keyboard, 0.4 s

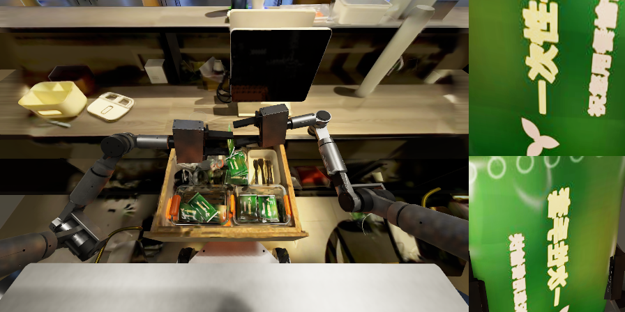R 16 423 365, -98 12 -16, 14 98 -15, 72. L -22 420 319, 98 18 11, 16 -97 18, 62. Base. Head 0 57. Camera 585, 0 84 54, 100 0 0

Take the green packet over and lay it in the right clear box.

R> a13 r1 s2 L> x4
